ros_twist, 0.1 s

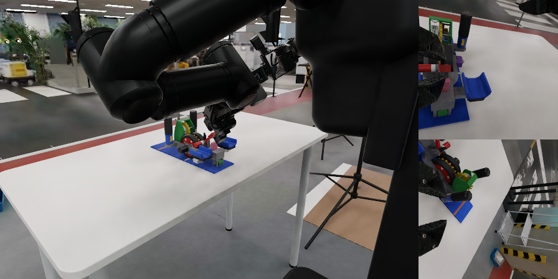R 460 -156 209, 59 62 -51, 72 -69 0, 36. L 353 22 116, 64 -48 -60, -68 0 -73, 25. Camera -232 644 403, 65 -68 -34, -72 -70 0

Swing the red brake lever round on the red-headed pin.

right_twist: {linear: {x: 0.000, y: 0.000, z: 0.000}, angular: {x: 0.00, y: 0.00, z: 0.00}}
right_gripper: {position: 0.036}
left_twist: {linear: {x: 0.016, y: -0.007, z: -0.015}, angular: {x: 0.00, y: 0.00, z: 0.00}}
left_gripper: {position: 0.022}
